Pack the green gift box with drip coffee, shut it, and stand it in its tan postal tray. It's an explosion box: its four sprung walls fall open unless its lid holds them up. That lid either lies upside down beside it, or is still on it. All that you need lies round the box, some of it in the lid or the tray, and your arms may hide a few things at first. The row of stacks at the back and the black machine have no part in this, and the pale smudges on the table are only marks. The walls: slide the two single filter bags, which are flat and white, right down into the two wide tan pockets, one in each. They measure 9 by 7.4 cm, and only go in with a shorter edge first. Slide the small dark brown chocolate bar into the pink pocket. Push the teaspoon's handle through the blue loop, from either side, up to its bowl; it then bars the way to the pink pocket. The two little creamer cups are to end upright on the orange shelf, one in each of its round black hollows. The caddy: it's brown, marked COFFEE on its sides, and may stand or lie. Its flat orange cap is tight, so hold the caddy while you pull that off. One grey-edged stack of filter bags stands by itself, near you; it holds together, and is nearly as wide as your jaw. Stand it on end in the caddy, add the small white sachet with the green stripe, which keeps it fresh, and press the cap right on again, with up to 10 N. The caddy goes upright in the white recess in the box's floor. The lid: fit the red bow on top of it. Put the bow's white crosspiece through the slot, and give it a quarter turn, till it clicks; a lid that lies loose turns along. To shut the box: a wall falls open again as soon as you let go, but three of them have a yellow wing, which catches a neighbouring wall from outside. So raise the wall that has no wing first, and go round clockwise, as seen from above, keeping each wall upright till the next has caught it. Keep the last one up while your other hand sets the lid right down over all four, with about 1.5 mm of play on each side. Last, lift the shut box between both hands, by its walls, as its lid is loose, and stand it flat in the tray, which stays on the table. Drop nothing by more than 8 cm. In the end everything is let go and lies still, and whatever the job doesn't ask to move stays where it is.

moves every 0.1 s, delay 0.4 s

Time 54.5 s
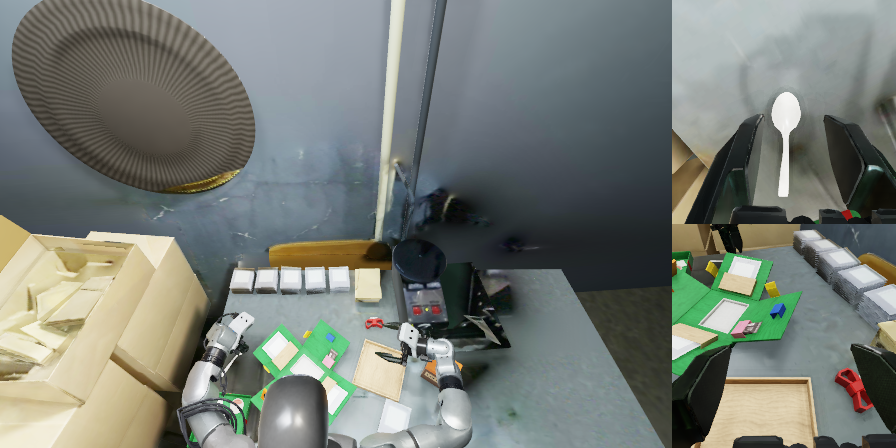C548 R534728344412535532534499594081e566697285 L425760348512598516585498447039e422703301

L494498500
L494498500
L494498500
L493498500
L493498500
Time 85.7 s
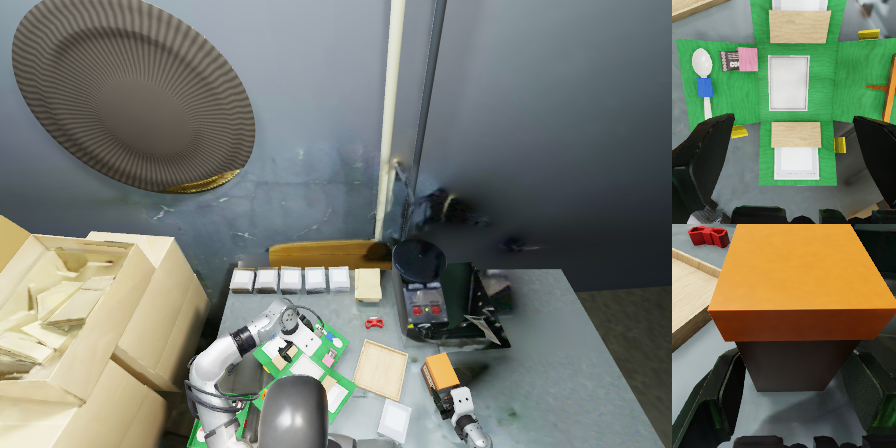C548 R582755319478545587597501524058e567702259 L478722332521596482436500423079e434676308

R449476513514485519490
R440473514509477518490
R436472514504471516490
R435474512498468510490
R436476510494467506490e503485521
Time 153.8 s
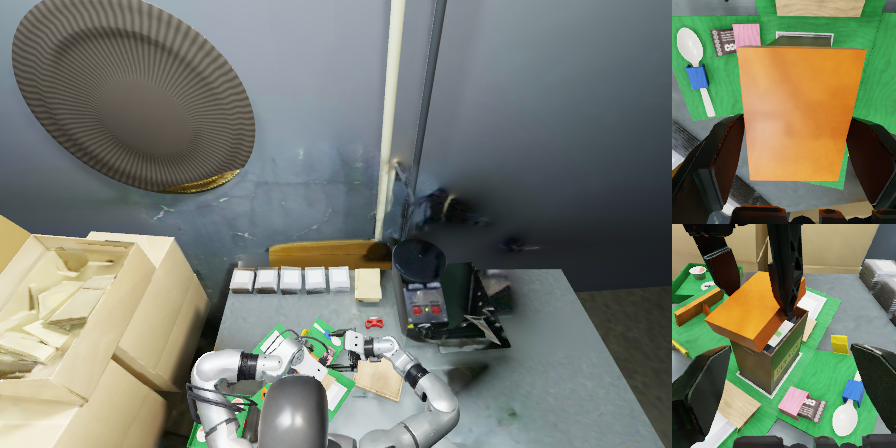C548 R495730336406533508507496600081e561698294 L478736329510598518439520423063e432685309

L500499508
L499499510
L499499510
L499502508496501499490
L500504506491501499490
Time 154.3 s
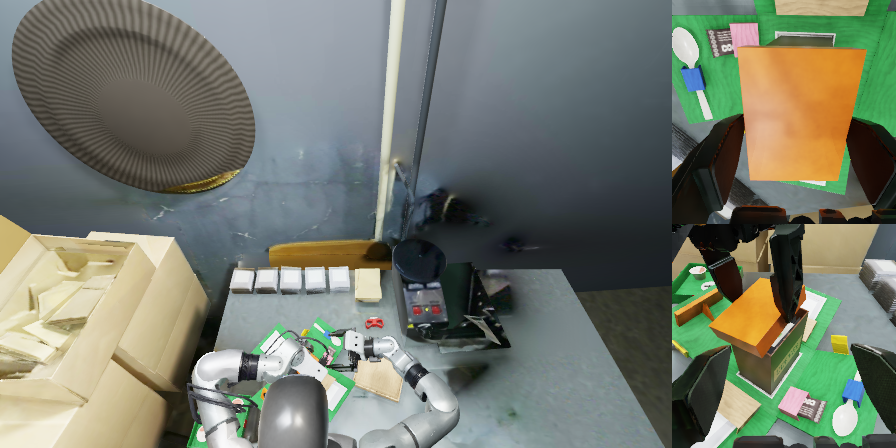C548 R495730336406533508507496600081e561698294 L478737331510598519439521423063e432686309

L500505505488500499490
L501504504486500499490
L501504504486499499490
L501504504486499499490
L500502502492499499490
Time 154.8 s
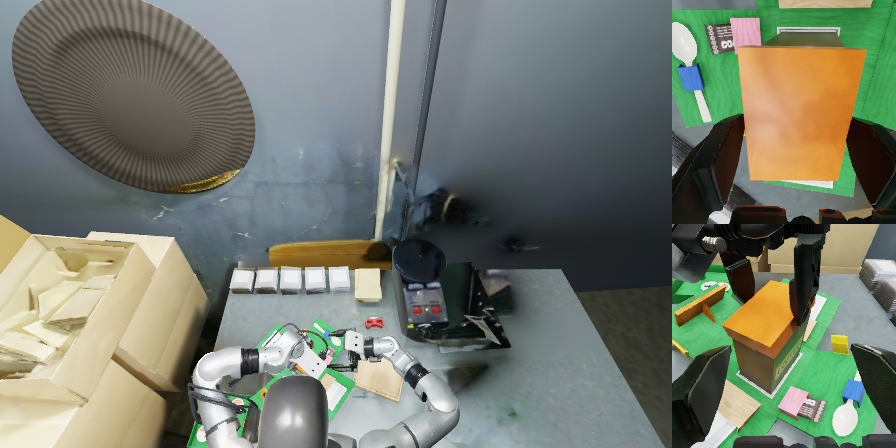C548 R495730336406533508507496600081e561698294 L478739333510599509437513423063e433687309

L501501500497499499490
L501500498
L502499497
L502503498e500494500
L501506499e501495500
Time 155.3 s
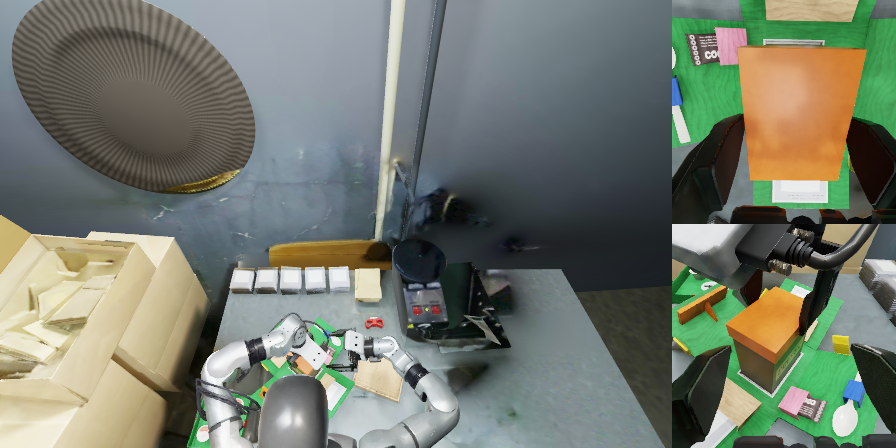C548 R495730336406533508507496600081e561698294 L478741334509599492437499422063e436688311

L501505500
L501505499
L501505499
L501506499
L501506499
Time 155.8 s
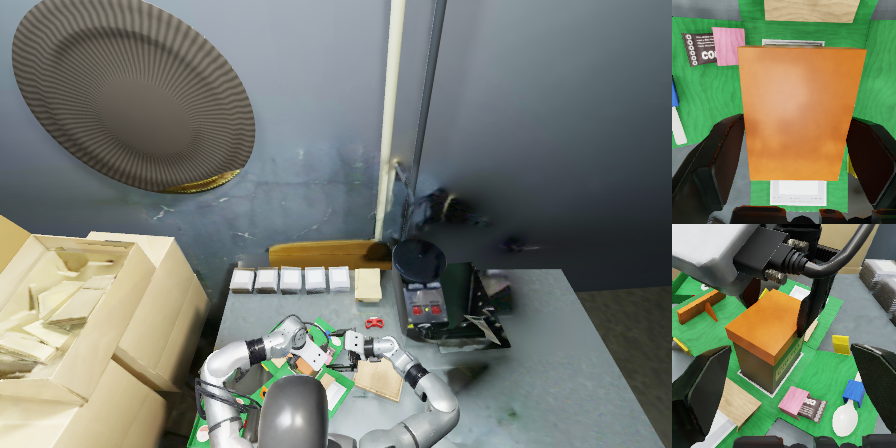C548 R495730336406533508507496600081e561698294 L478742333509599493438500421063e436687311

L501506499
L501506499
L501506499
L501506499
L501503499
L502501499
L502501498
L501501499
L501501499
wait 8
R505506508500511499500 L501501500499500499519
R511511516501521498500 L501501500499500499519
R517513524499528497500 L501500499499500499515
R519510529498530497500 L501499499
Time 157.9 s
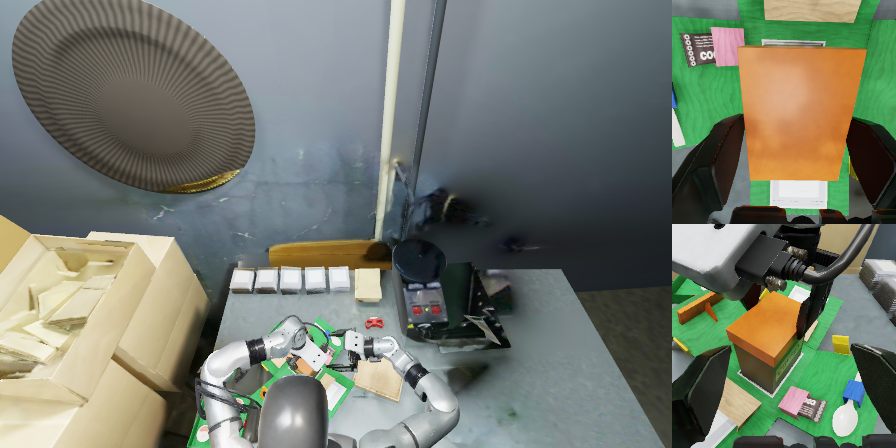C548 R495730336406533508507496600081e562698293 L478743333509599493438500421063e436687311

R524507534494534497500 L501484499
R529507537491536497500 L500470500
R534509539488538496500 L492466498500495500500
R538510540485539495500 L485472493499489499500
R543514538484539494500 L474477487498481499500
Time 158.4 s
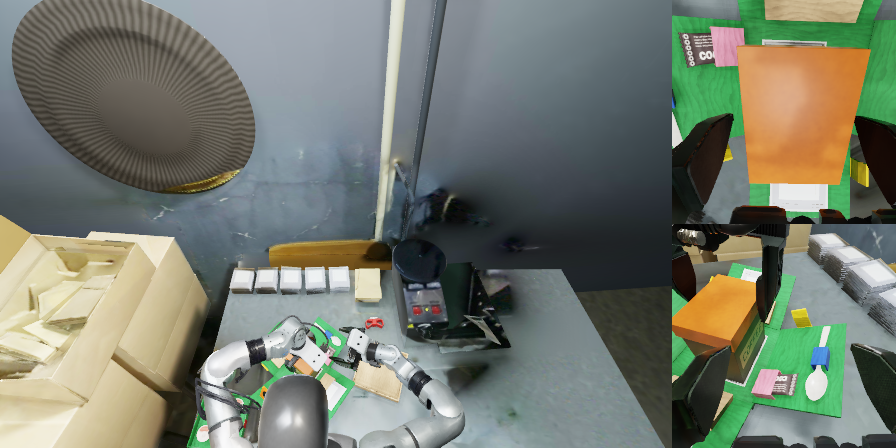C548 R502735346418538543545497589081e563697291 L478743333509599492439500421080e435687310

R546521534483539493500e491509511 L469477484498477498500e473481477
R545529525485537492500e490515510 L459474476499470497500e465481466
R544529521487534492500 L451474469498465497500
R541529514490529492500 L449481461498462497491
R534527510493524493500 L452484459500462496491
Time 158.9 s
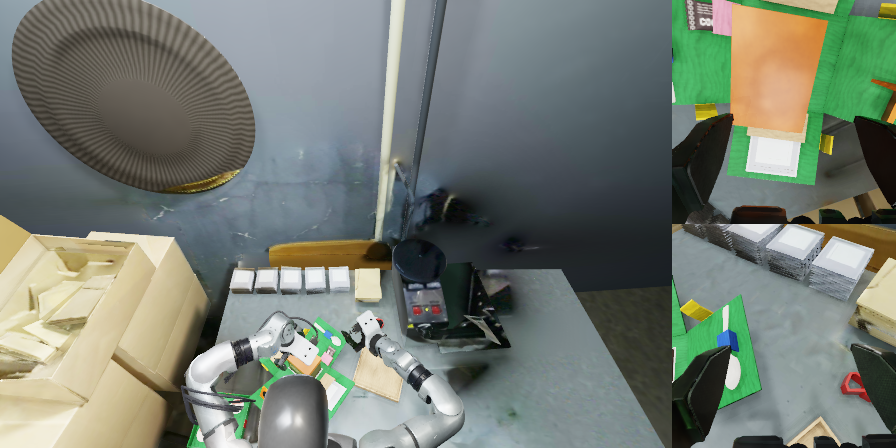C548 R519740362456555571587506549081e562697293 L468731331511599494457500410080e427681303

R524525506496517494500 L457501458501462495482
R517525504497511496500 L462515459502462494486
R511515503499505497500 L472534465501465494484
R508506502500502497500 L478546471500468494490
R504501501 L486552478498473494495
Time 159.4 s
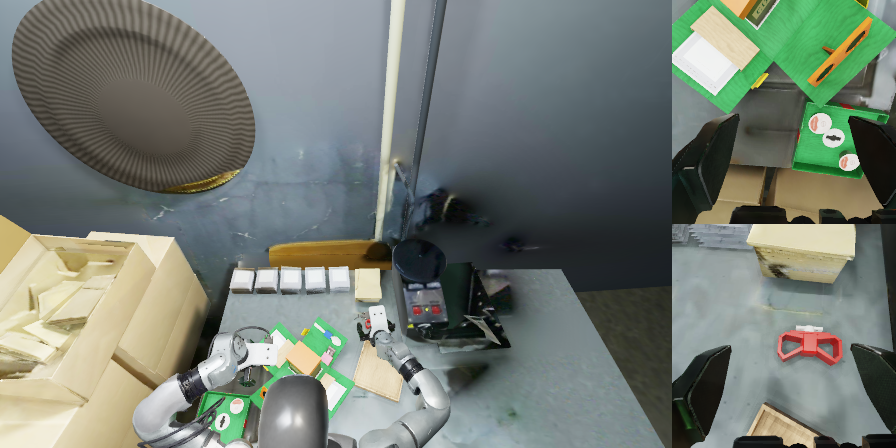C548 R534754368492569572600502509081e557703297 L443723317518598505518502402066e412677281

R502500501 L490551484499476495500
R502500501 L495545490498481496500
R502500501 L495541492498482496500
L498535495498488497500
L500532497499492497500
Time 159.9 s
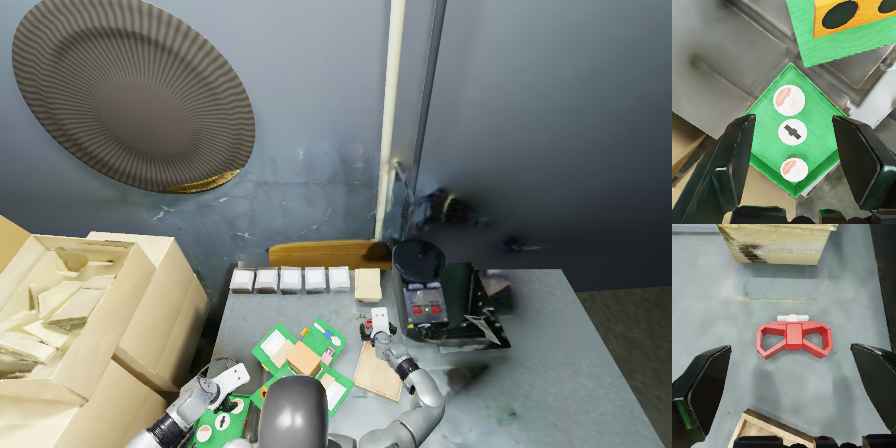C548 R536757368496570571600501504081e556705298 L431741306519597517562502422051e408680262

L502520498499497498500
L501509498
L501502497
L502502497
L502501497
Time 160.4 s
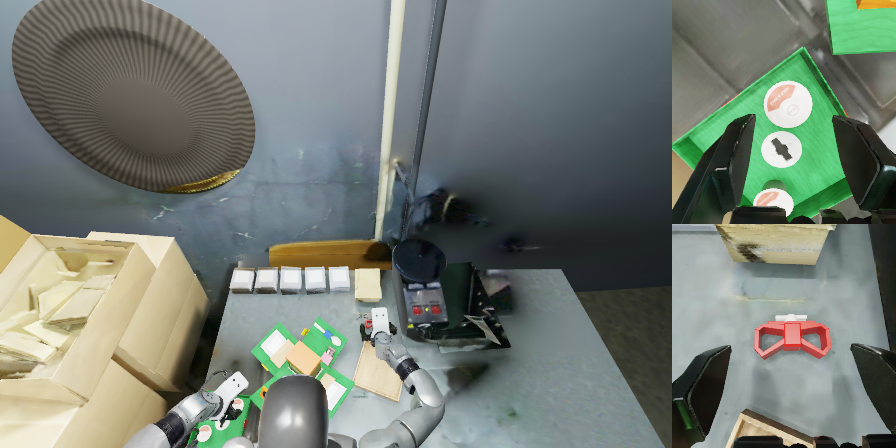C548 R536758368497570571600500504081e556705298 L429756305519596519574499433051e408681265

L502501497
L502501497
L502501497
L502501497
L502501497
L502501497
L502501497
L502501497
L501507499
L501511500499499498500
L501513501
L501508500
L501507499
L501507498
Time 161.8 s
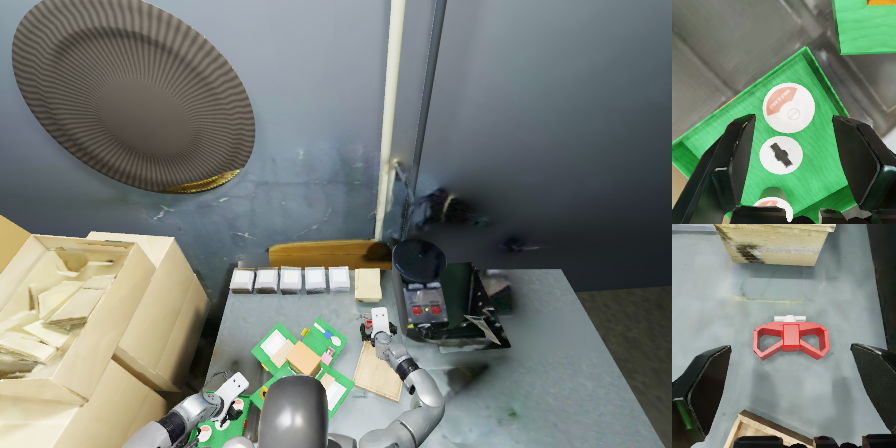C548 R536757368497570572600500504081e556705298 L430758305519596519574498433051e408682267

L501508498
L502507499
L501507499
L502507498
L501504498
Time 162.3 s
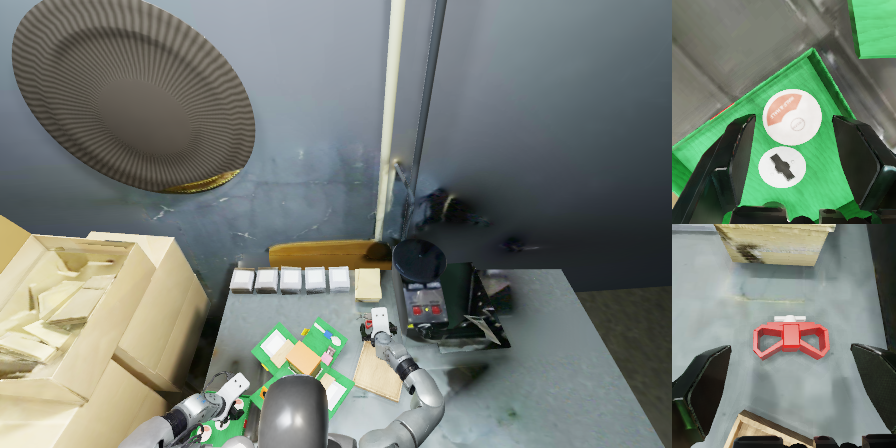C548 R536757368497570572600500504081e556705298 L430761306520596519575498434051e407683270

L501502498
L501501498499499500494
L501501497499499499494
L501501497499500499488
L501501497499500499488
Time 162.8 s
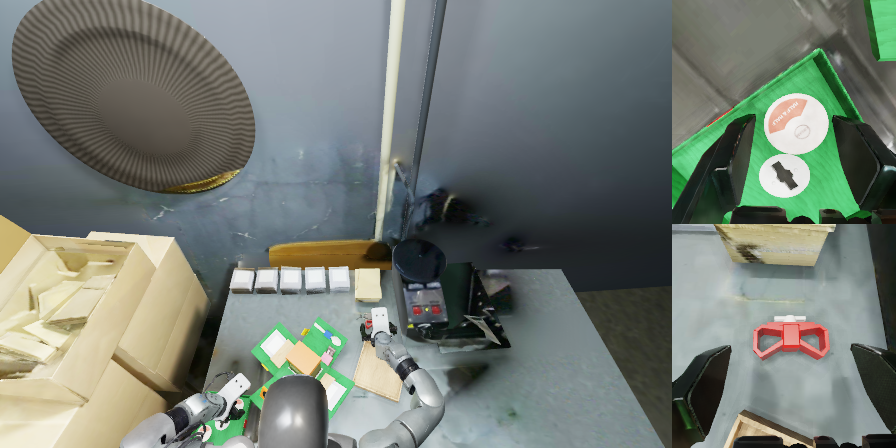C548 R536757368497570572600500504081e556705298 L429763306519596519575498434051e407683272

L501501497499500500488
L501501497499500500488
L501501497499500500488
L501501497499500499494
L501501497499500499494
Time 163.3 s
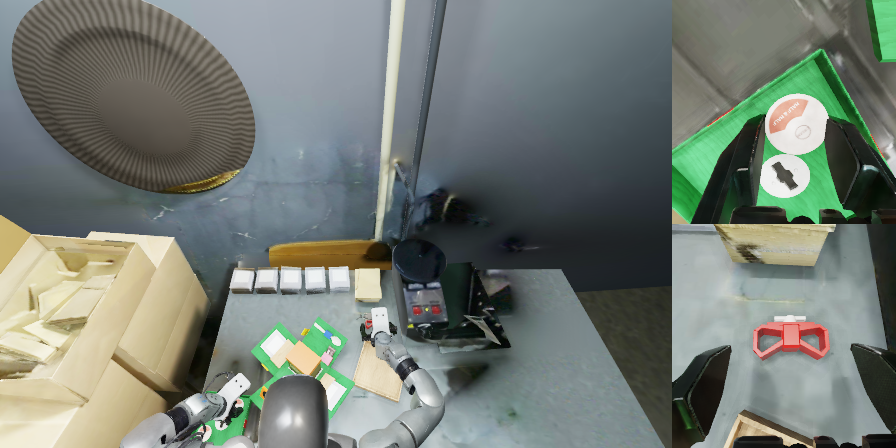C548 R536757368497570572600500504081e556705298 L429763306519596520576498435035e407683272

L501501497499500499494
L501501497499500499504
L501501497
L501501497
L501501497
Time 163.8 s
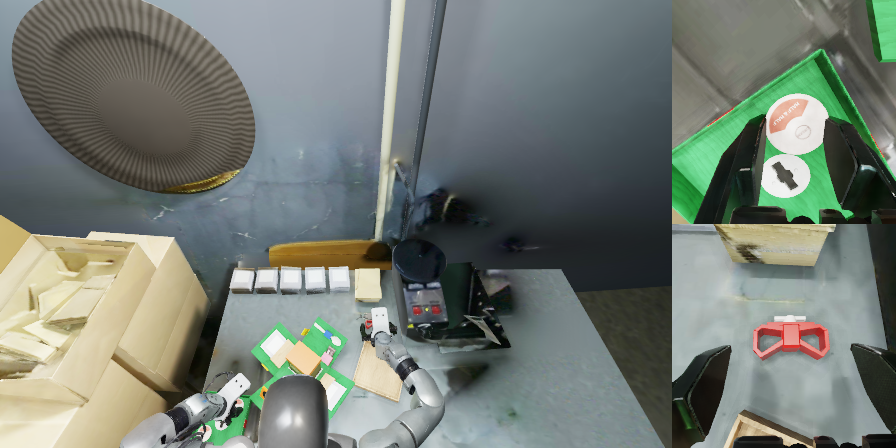C548 R536757368497570572600500504081e556705298 L429763306519596520576498435034e407683271

L501501497
L501501497
L501501498
L501501498
L501501498
L500501498
L500501498
L500501498
L501488498
L501474498
L496466507500500501500
L492468513499500501500
L485471520497498501500
L479471526497496501500
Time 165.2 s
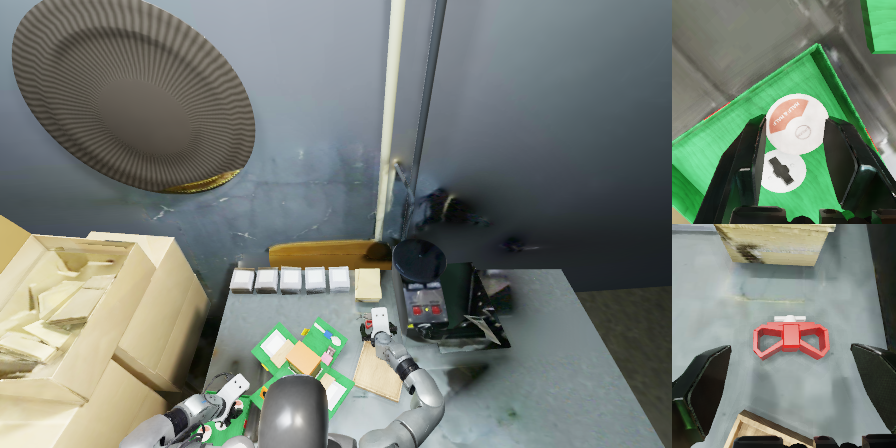C548 R536757368497570572600500504081e556705298 L429760305520596519576497435034e407683270

L477475533498495501500
L477479537499495501500
L476482540500495502500
L481485532502496502500
L483491534504496502500
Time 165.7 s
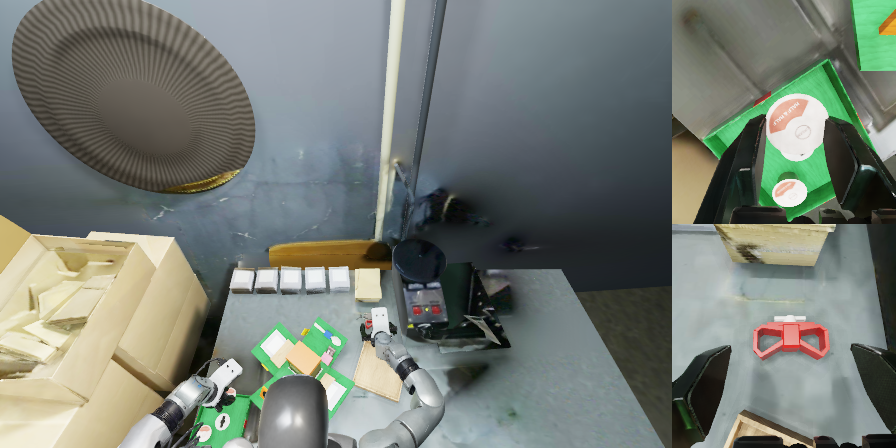C548 R536757368497570572600500504081e556705298 L424747314520597513578492438034e408681271

L486495539505496502500
L486498547506497501500
L488496533505497501500
L489502533506497501500
L492508534507498501500e507515520
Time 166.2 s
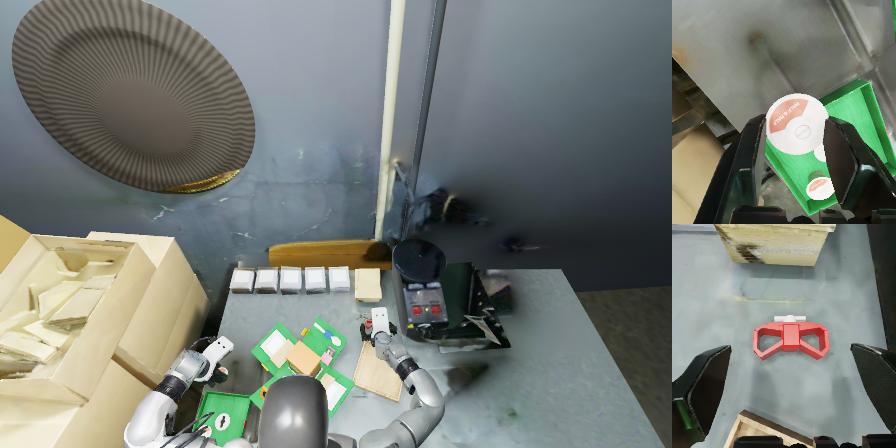C548 R536757368497570572600500504081e556705298 L418745326518598512580492441034e410682281

L495509537507499501500e509517522
L494505535509498501500
L497502532509499501500
L497503525507499501500
L497500520506499501500
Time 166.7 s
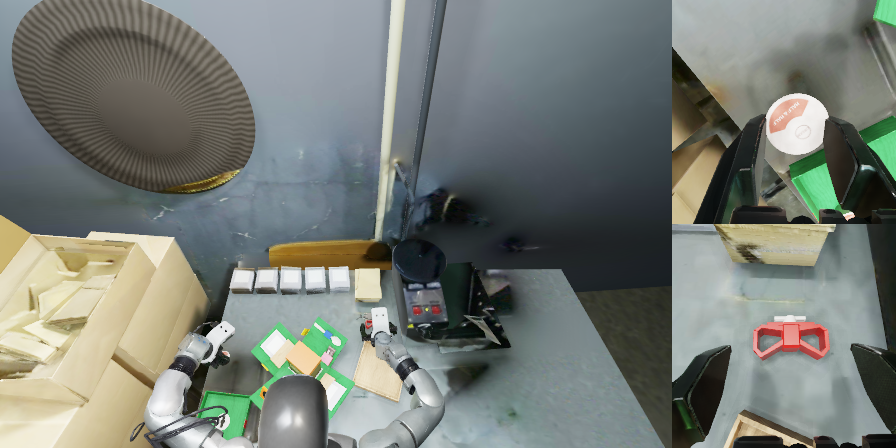C548 R536757368497570572600500504081e556705298 L415751338518597514582494443034e414686291

L497500516505499501500
L498501514504499501500
L499501513504500501500
L498499511504499501500
L498498511504499500500
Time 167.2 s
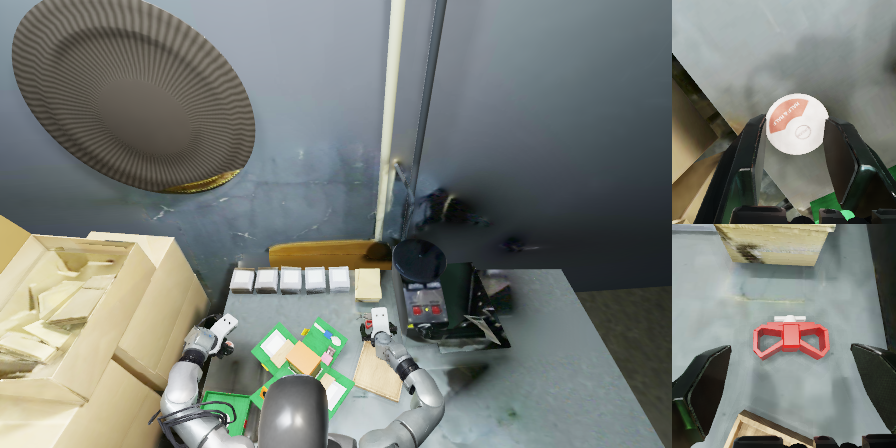C548 R536757368497570572600500504081e556705298 L415755346517596520582497443034e417691297

L498498511504499500500
L499499511504500500500
L498498510504500501500
L499496509503500501500
L498494508503499501500
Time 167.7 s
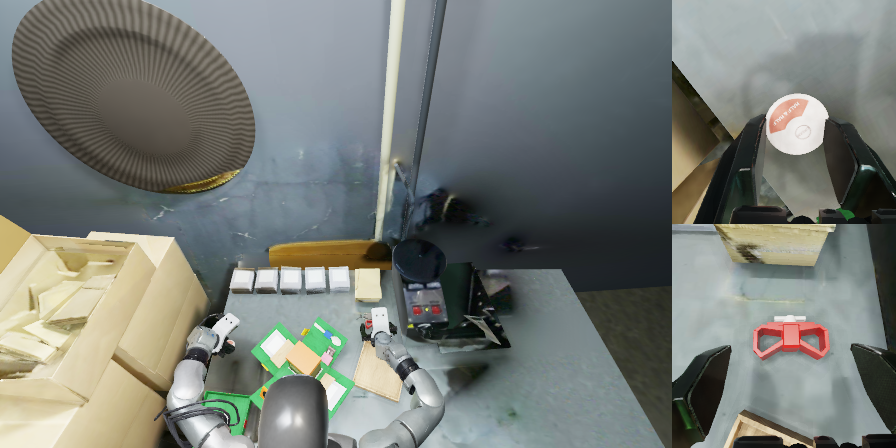C548 R536757368497570572600500504081e556705298 L415758348517596521583498444034e419694299

L499493507
L498493506
L499493506
L498493506503499500500
L498493506503499500500
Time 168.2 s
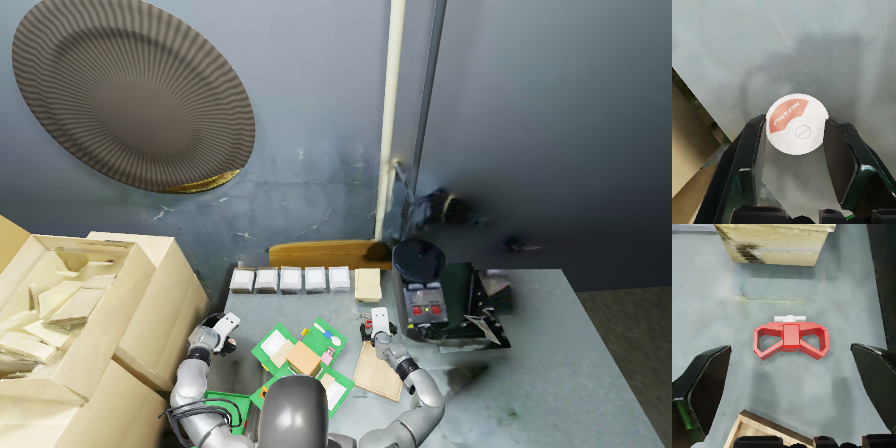C548 R536757368497570572600500504081e556705298 L415759349517596522582498443034e420695300

L498493507503499500500
L498493507503499501500
L498493507503499501500
L500494506
L499494506
L499493506
L498493507
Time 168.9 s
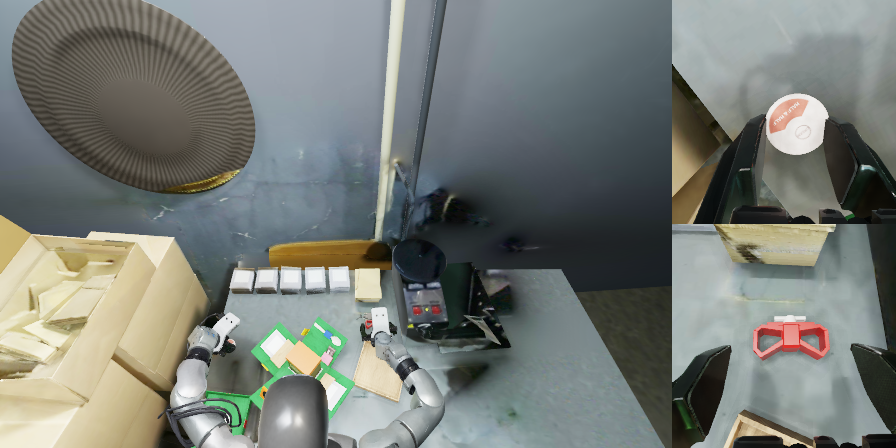C548 R536757368497570572600500504081e556705298 L415759349517596522582498443034e419695300

L498493507
L498499508503499499500
L498504509504499498500
L497508509504499499500
L497507509504499500500
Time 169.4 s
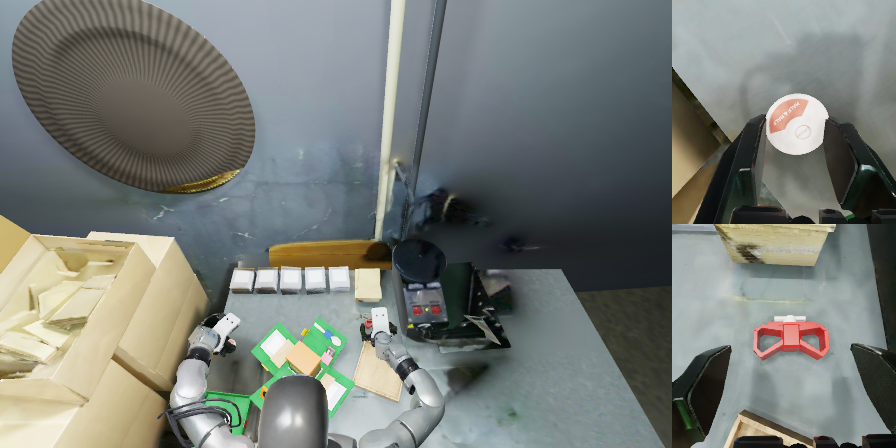C548 R536757368497570572600500504081e556705298 L415759349517596522583498444034e420696300

L498501508503499500500
L498496508503499500500
L499494507503500500500
L499494507503500501500
L499494506503499501516
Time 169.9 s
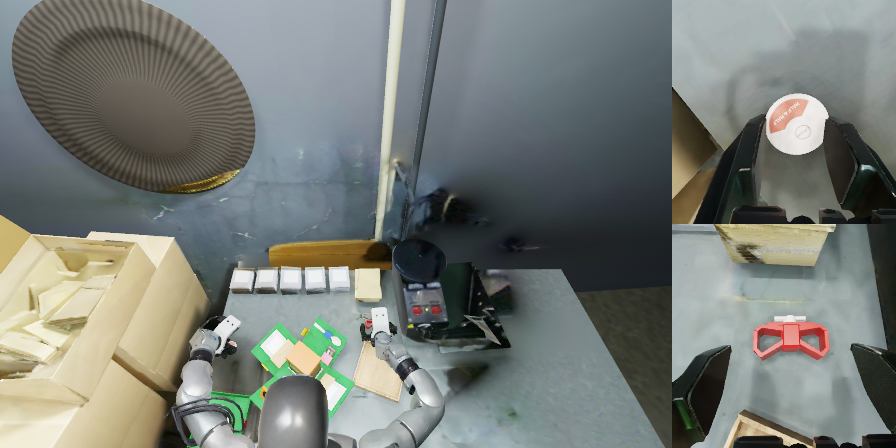C548 R536757368497570572600500504081e556705298 L415764349518596522583497444034e421699301

L498494506503499501516
L498494506503499500510
L498493506
L498493506
L498494506
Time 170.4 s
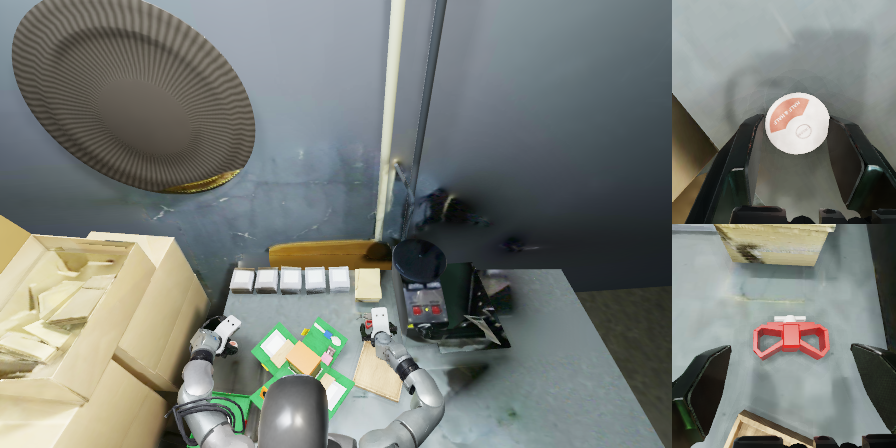C548 R536757368497570572600500504081e556705298 L415764349518596523582498443048e422699301

L498494507
L498494507
L499494506
L499483506
L500472506
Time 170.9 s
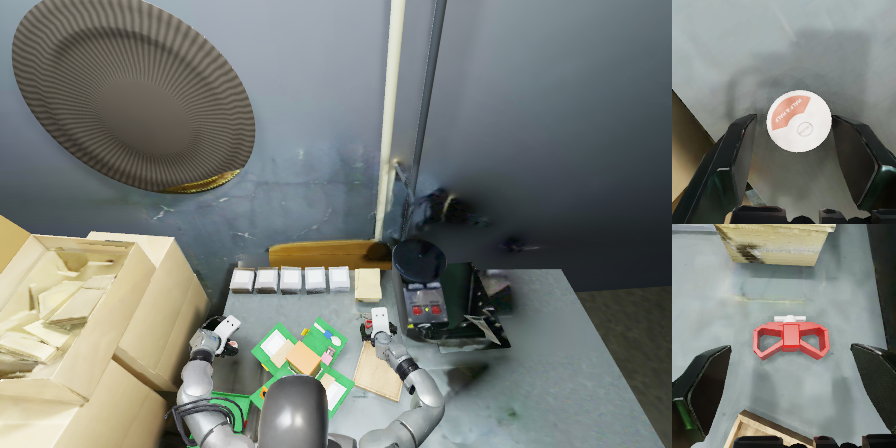C548 R536757368497570572600500504081e556705298 L415764349518596523582498443049e421699301

L499475506
L500487504
L499494504
L498493506
L497493506
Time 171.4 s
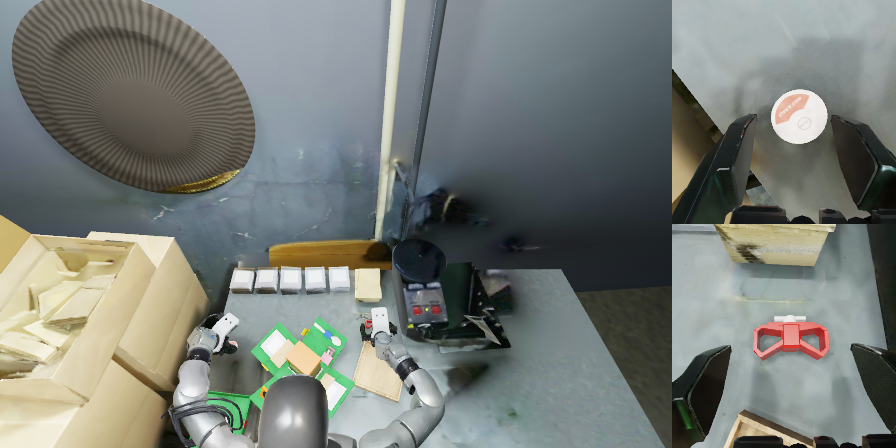C548 R536757368497570572600500504081e556705298 L415759350519595524583498444049e420696300

L497493506
L498493506
L497493506
L498493506
L497493506
L497493506
L497493506
L497493506
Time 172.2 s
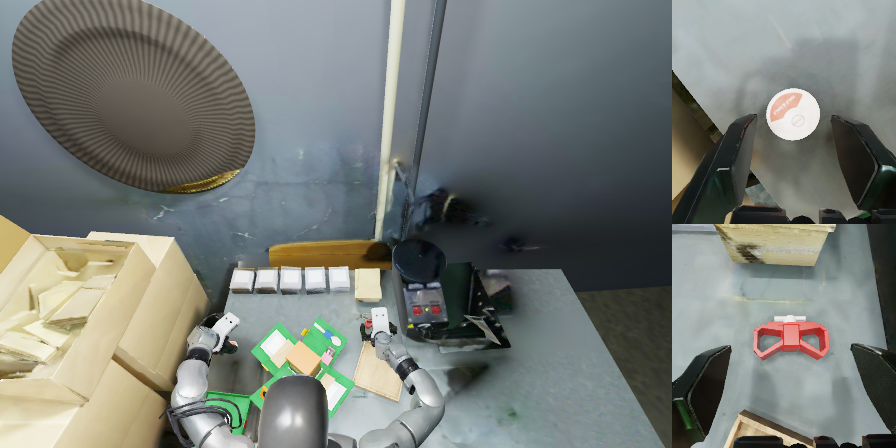C548 R536757368497570572600500504081e556705298 L415759349519595523582497443049e419695299

L495489499501498500500
L493486492499498500500
L494485480495499498500
L496484472493499498500
L497480459490500498500
L499478448488502499500
L503480437486506502500
L506483431485508504500
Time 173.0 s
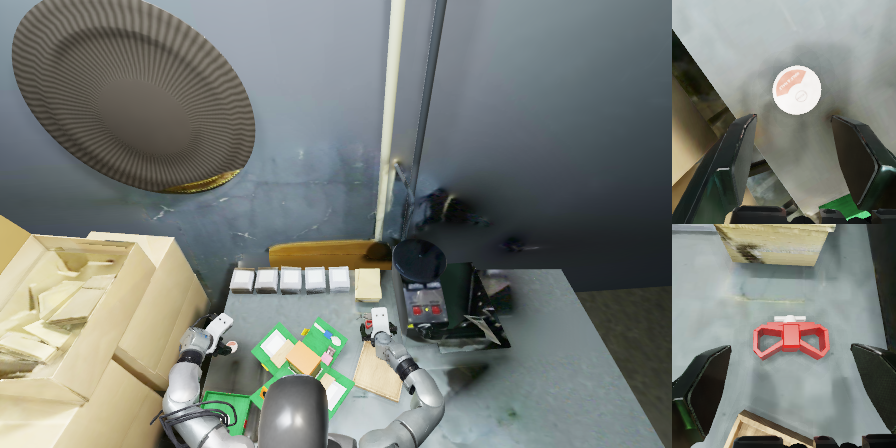C548 R536757368497570572600500504081e556705298 L411753344519596520584495447049e415690294

L508492428486511508500
L506499428487513511500
L506510435489515513500
L504516443492515515500
L503521454495514513500
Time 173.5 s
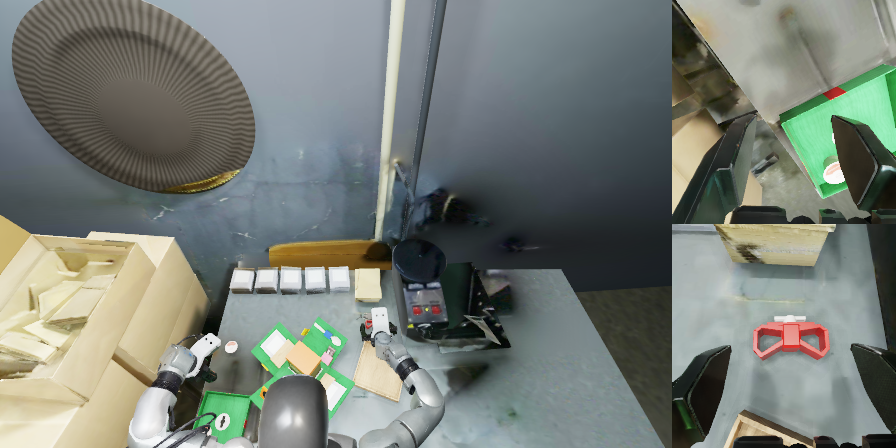C548 R536757368497570572600500504081e556705298 L409744317516599502582488445049e409682277

L501522462496512511500
L501523476498509507500
L500525486499506504500
L501517493e499498509
L502509495
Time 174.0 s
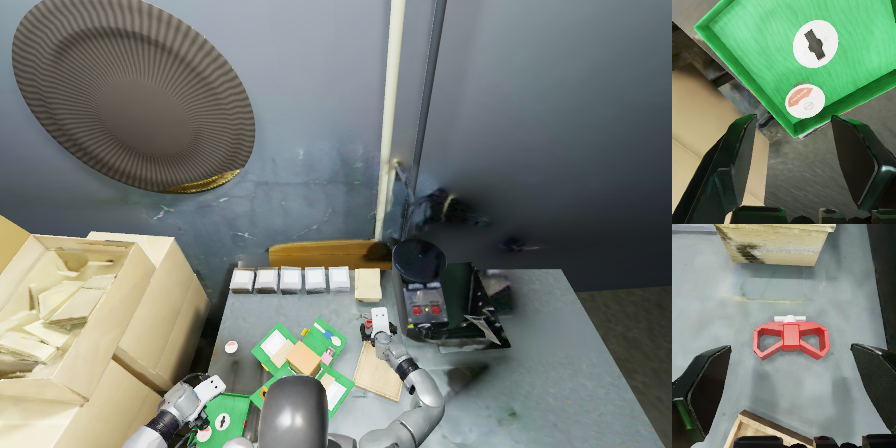C548 R536757368497570572600500504081e556705298 L410750292496599490573497432049e408681263

L501501502
L502499507
L501500502
hold
hold
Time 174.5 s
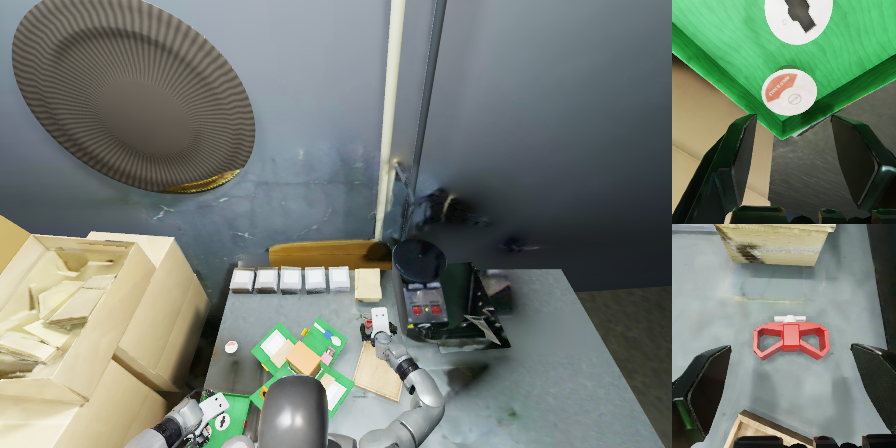C548 R536757368497570572600500504081e556705298 L409756288491599490569499428049e408680263

hold
hold
hold
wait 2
L502506499
L502510500
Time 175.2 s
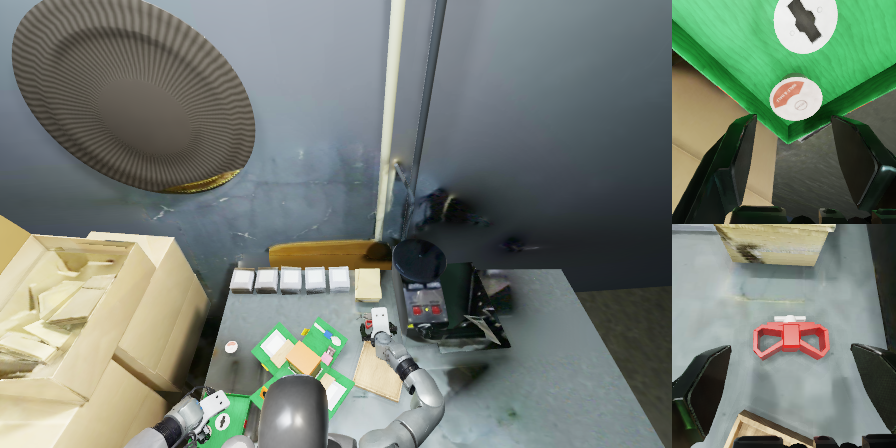C548 R536757368497570572600500504081e556705298 L410756289491599490569499428049e408680263

L502512498500500499500
L501508497
L500507497
L500507498
L500508497
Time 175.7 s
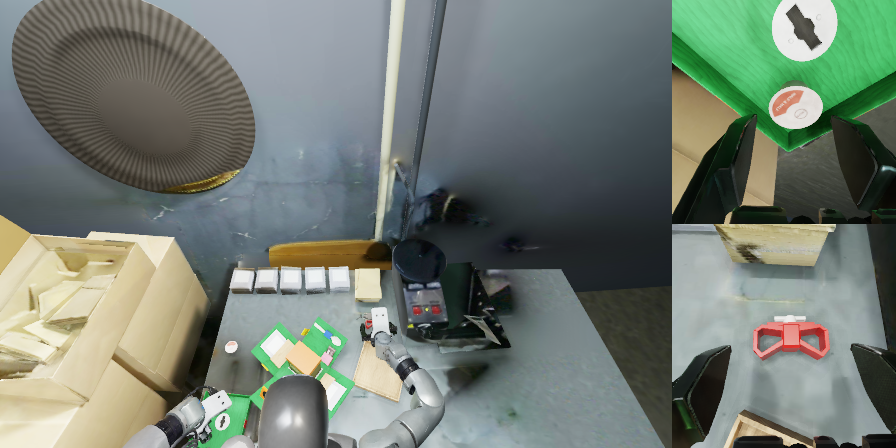C548 R536757368497570572600500504081e556705298 L410759289492599491568499427049e408681265

L500508497
L500508497
L499506497
L499504497
L500502497
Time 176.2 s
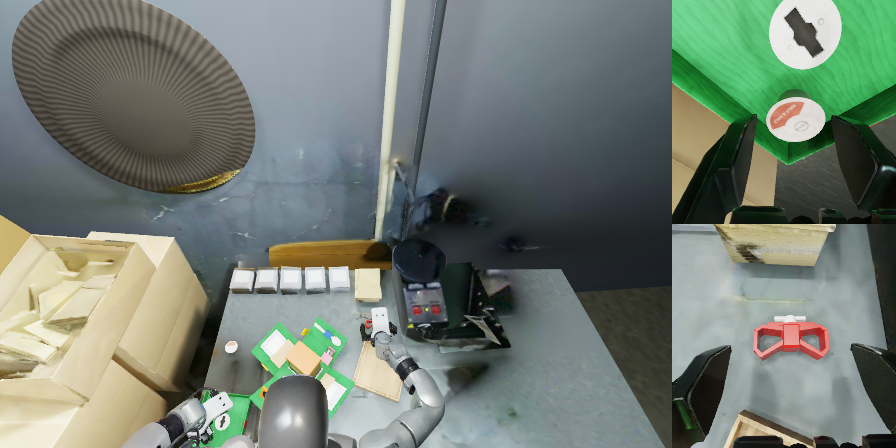C548 R536757368497570572600500504081e556705298 L410762289492599491568499427049e408682267

L500501497499499499494
L500501497499499499494
L500501498499499500488
L499500497499499500488
L499500497499499500488
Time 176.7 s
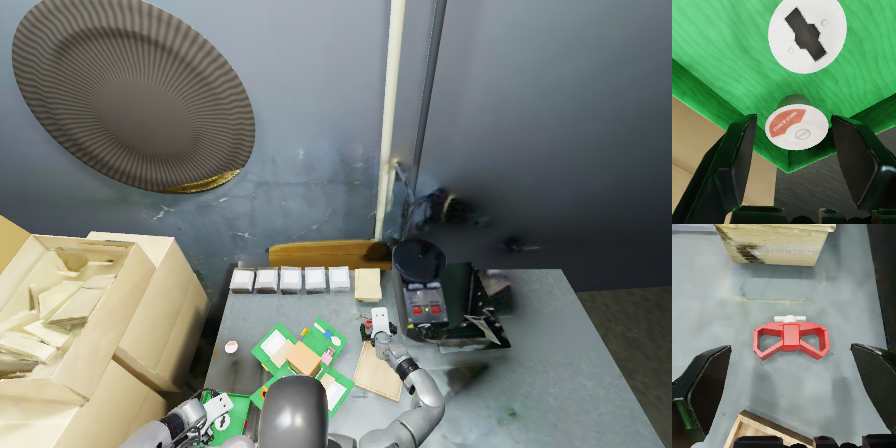C548 R536757368497570572600500504081e556705298 L410763289492599492568499427047e407682268

L499500497499499500488
L499500497499500501494
L499500497499500501494
L499500498499500500494
L499500498499499500504
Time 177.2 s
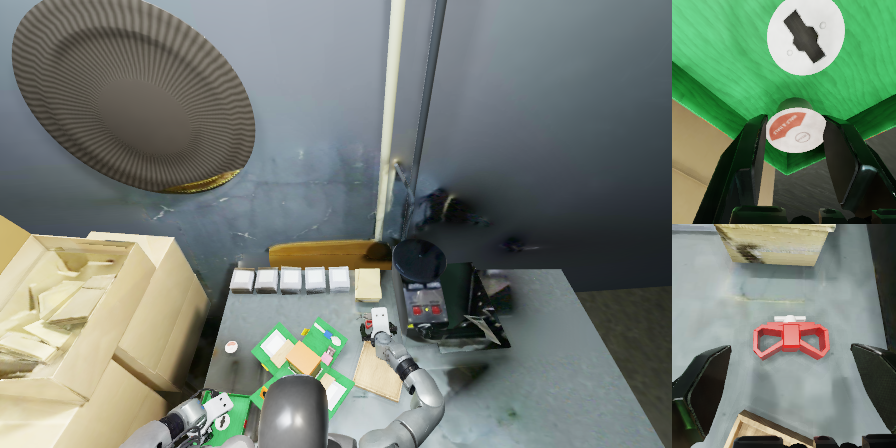C548 R536757368497570572600500504081e556705298 L410763289493599491569498427034e407682268

hold
hold
hold
L499487499
L499473499
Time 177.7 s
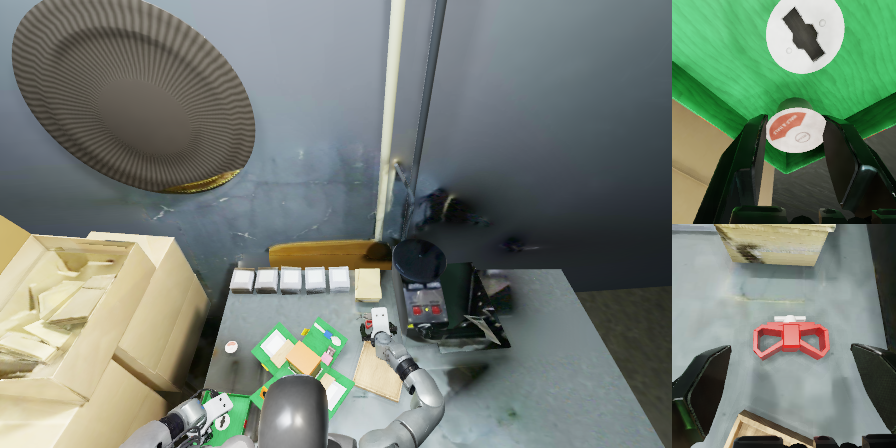C548 R536757368497570572600500504081e556705298 L410763289493599491569498427034e408682267

L499468510
L499470520500502502500
L498473534501502502500
L497475544502502503500
L496480558506504502500
L496483567509506502500
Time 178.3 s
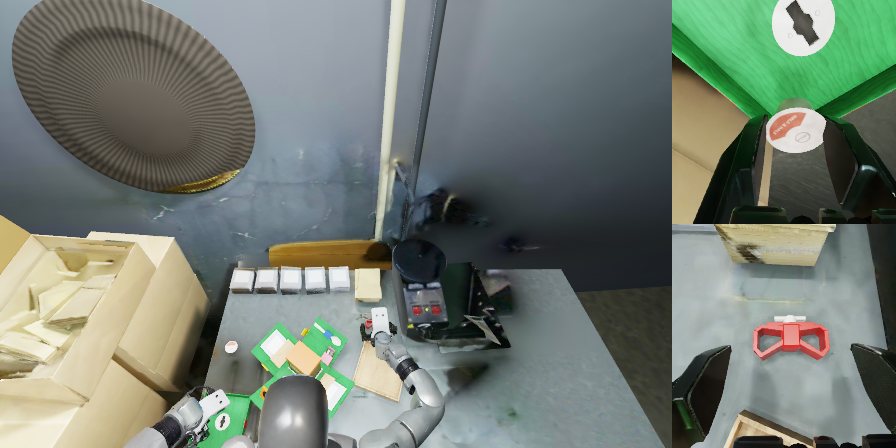C548 R536757368497570572600500504081e556705298 L410754291494599490570497428034e408681266

L498493568510509501500
L500502567510511501500
L499512552505510501500
L498518538500508501500e511520530
L496521523496505501500e509521522
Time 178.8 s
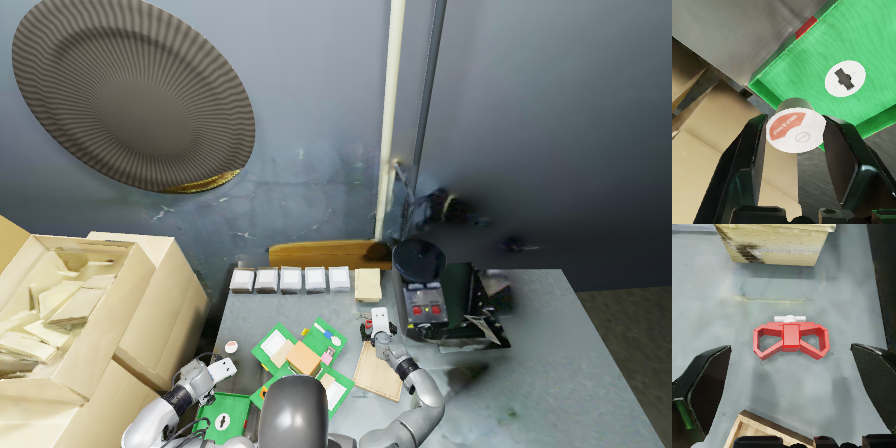C548 R536757368497570572600500504081e556705298 L412747315492600496562502421034e409684279

L496519518497504501500
L496507514
L496500509
L497496505
L498496504
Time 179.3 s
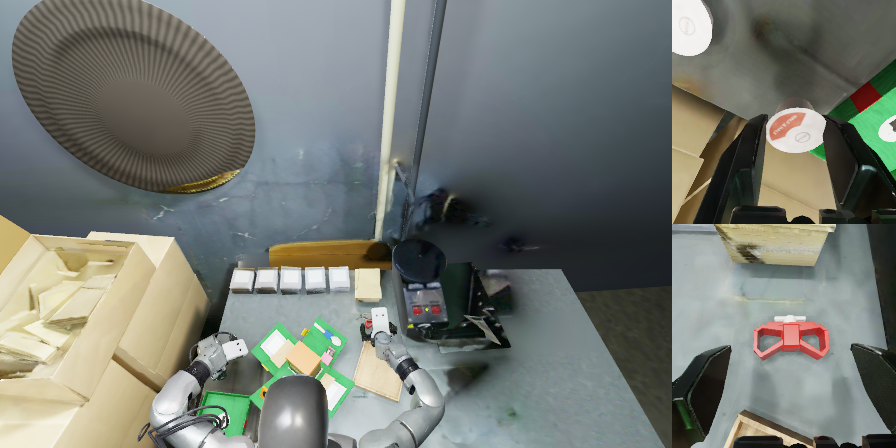C548 R536757368497570572600500504081e556705298 L414757329492599493551498414034e413690292

L499497504
L499497504
L499496504
L499496504
L499497504
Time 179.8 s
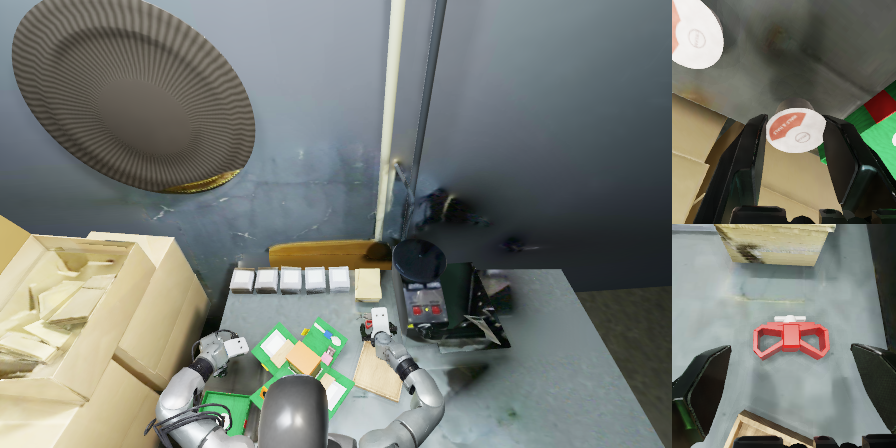C548 R536757368497570572600500504081e556705298 L413758330491599493551498414034e415693294

L499497504
L499496504
L499496504
L499496504
L499496505
L499496505
L499503505
L499510505
L499515505
L499514505
L500507505
L500502504
L500499503
L501499503
L501498503
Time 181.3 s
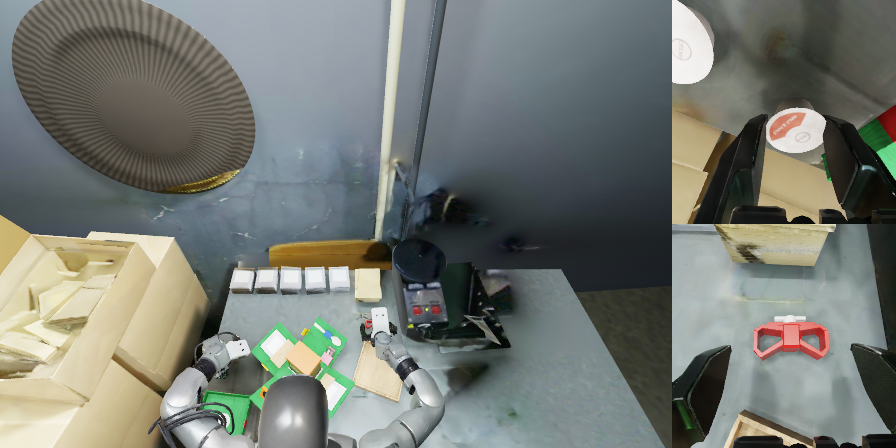C548 R536757368497570572600500504081e556705298 L413764330490599493551499414034e415695295

L501498503501499499516
L501498503501499499516
L501498503501499499510
L501498503
L501499503
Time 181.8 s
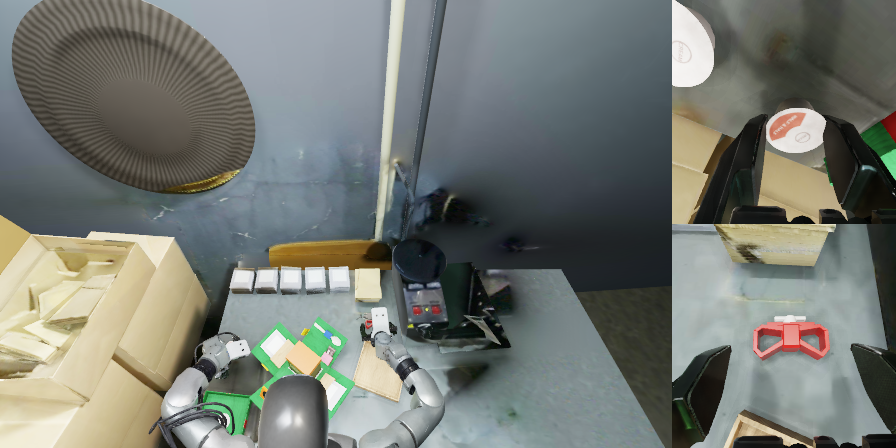C548 R536757368497570572600500504081e556705298 L413764330490599493551499414044e416696295

L501499502
L501499502
L501499501
hold
L500488501
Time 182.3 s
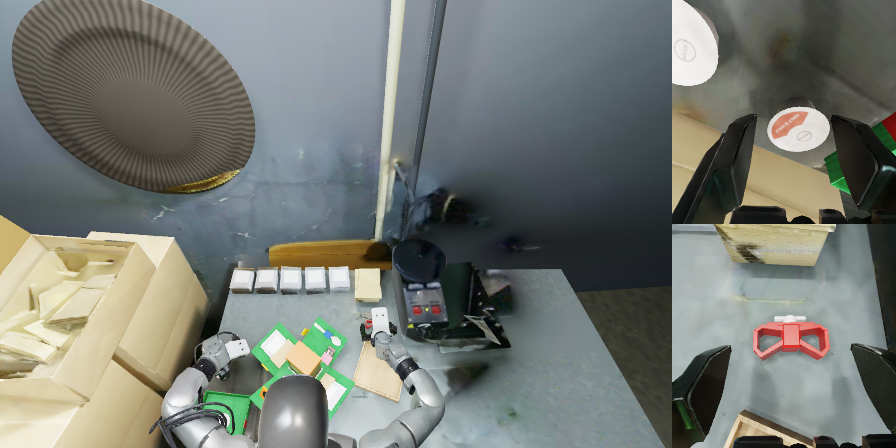C548 R536757368497570572600500504081e556705298 L413764331491599494551499414049e415695295

L500477501
L500480502
L499491500
L498497500
L498498501
L497497501
L498497502
